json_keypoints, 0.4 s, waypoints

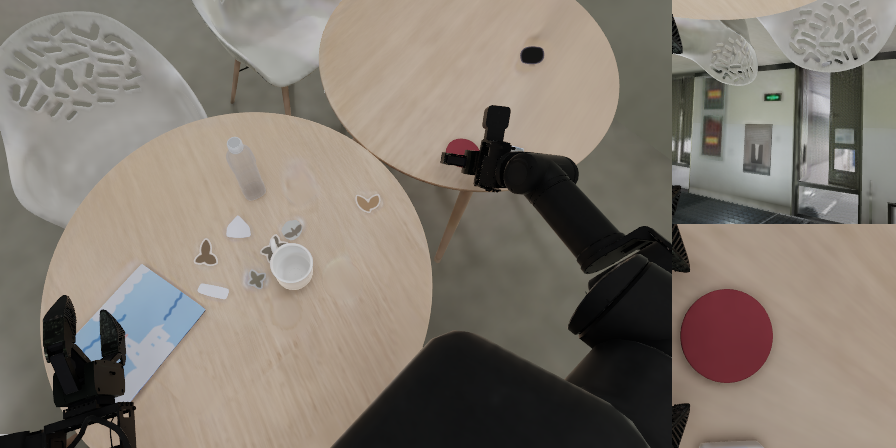R 362 -634 36, 39 -44 -81, -75 -66 0, 95. L 523 201 335, 91 -40 -4, 5 1 100, 95. Camera 161 1 950, 29 -25 -92, -65 -76 0
{"right": {"points": [315.2, -580.7, 133.1, 404.7, -595.5, 35.9, 319.0, -671.6, 36.1]}, "left": {"points": [413.3, 249.5, 339.6, 525.7, 202.0, 392.4, 520.5, 200.6, 277.9]}}

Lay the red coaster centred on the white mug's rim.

{"right": {"points": [336.1, -602.2, 86.8, 425.7, -616.7, -10.5, 339.9, -692.8, -10.5]}, "left": {"points": [413.3, 249.6, 339.4, 525.6, 201.9, 392.4, 520.6, 200.6, 277.9]}}
